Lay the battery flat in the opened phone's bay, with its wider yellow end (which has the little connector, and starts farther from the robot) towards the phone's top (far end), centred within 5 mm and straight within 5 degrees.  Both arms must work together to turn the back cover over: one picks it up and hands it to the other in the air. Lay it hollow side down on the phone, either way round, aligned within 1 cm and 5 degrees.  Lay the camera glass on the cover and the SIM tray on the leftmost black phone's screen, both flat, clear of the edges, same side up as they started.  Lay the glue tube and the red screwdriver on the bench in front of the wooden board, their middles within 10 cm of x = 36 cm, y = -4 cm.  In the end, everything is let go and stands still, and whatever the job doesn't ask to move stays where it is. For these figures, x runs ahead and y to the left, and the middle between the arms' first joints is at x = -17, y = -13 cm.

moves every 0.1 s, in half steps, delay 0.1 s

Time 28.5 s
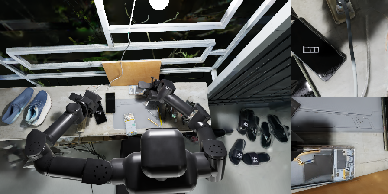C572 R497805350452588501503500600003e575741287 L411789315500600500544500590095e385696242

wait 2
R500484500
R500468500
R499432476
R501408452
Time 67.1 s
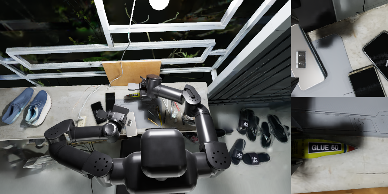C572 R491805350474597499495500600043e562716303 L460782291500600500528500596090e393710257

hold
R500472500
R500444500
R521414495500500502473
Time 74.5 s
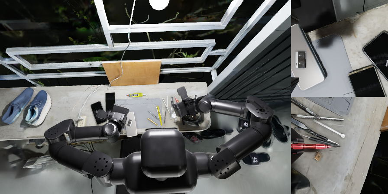C572 R560791326486594532592500540011e631690280 L460782291500600500528500596090e393710257

hold
R487502506502492498490
R474504517504484499490
R455506530508474497490
R446508537511468493490
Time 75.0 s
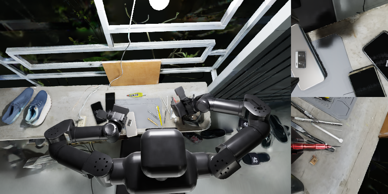C572 R555791328483593533587498550011e627690284 L460782291500600500528500596090e393710257

R438508538509464493490
R438508538509464493490
R440506542511466493490
R440506542511466493490
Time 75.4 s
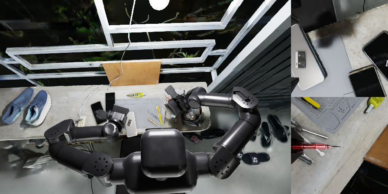C572 R543793335479592534571491570011e616689294 L460782291500600500528500596090e393710257

R440506542511466493490
R440506542511466493490
R438506542511466493490
R440508540509466493490
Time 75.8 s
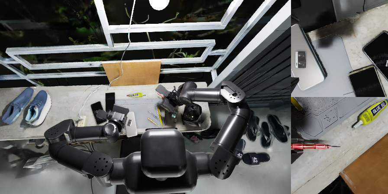C572 R530794343474590535551482584011e604689301 L460782291500600500528500596090e393710257

R442508540509466493490
R444508543511466493490
R442508540511466493490
R440508540511466493490
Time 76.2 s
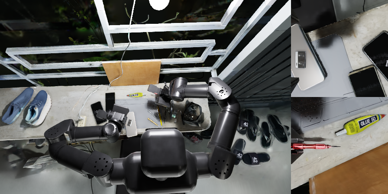C572 R518796351469589533528475593011e591689306 L460782291500600500528500596090e393710257

R440508538511466493490
R449510535509470493490
R466508524507480495490
R475512521505486497490
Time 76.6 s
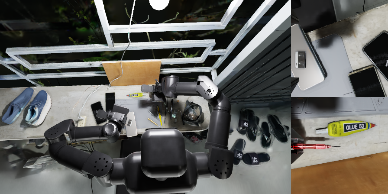C572 R508797357466588532508468595011e581690308 L460782291500600500528500596090e393710257

R475516517505486497490
R480516515505488497490
R489518507502492498490e496528499
R497520504e505532497
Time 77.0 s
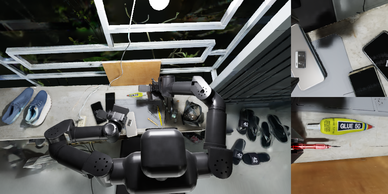C572 R504799360465588532498465594011e576692308 L460782291500600500528500596090e393710257

R498520500
R496516499
R498510502
R496510499
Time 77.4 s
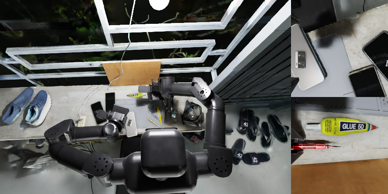C572 R504802360465588532499466594011e576696308 L460782291500600500528500596090e393710257

R498512502
R498514500e505524497
R500512500e509524495
R500508498
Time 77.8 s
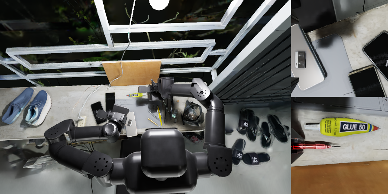C572 R504805360465588532498466594011e576698308 L460782291500600500528500596090e393710257

hold
hold
hold
R500500502500500500514
R500500500500500500510
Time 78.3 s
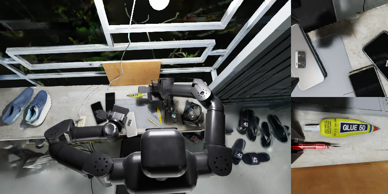C572 R504805360465588531499466594011e577699308 L460782291500600500528500596090e393710257

R500500500500500500508
hold
hold
hold
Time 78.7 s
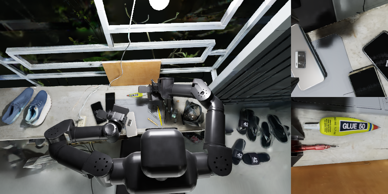C572 R504805360465588532499466594019e577699308 L460782291500600500528500596090e393710257

R500486498
R500470498
R517442490500500500524
R532420484502500500524
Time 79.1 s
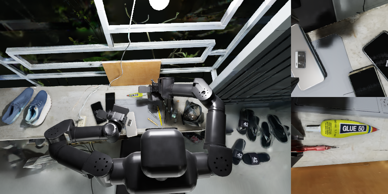C572 R505802358465589530499467594023e579696308 L460782291500600500528500596090e393710257

R541408481502500500517
R541406479502498502505
R521438491
R506472501
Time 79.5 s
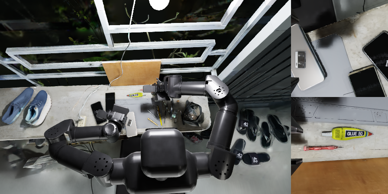C572 R513786354465589530498467594043e590685306 L460782291500600500528500596090e393710257

R498494502
R499496504
R499496504
R499496504
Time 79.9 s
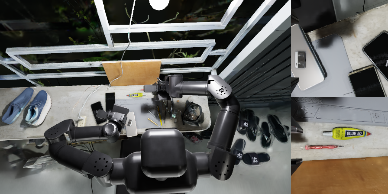C572 R513785354465589530498467594043e591684306 L460782291500600500528500596090e393710257

R499496504
R499498504
hold
hold
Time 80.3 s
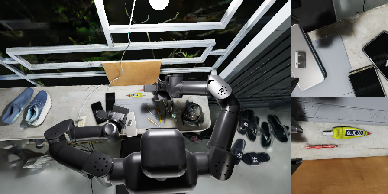C572 R513785354465588530498467594043e591684306 L460782291500600500528500596090e393710257

hold
hold
hold
hold
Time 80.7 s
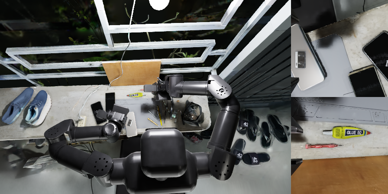C572 R513785354465588531498467594043e591684306 L460782291500600500528500596090e393710257

hold
hold
hold
hold
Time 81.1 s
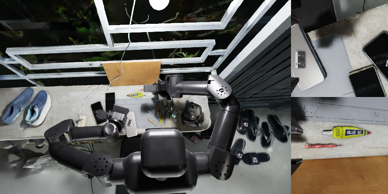C572 R513785354465588531498467594043e591684306 L460782291500600500528500596090e393710257

done
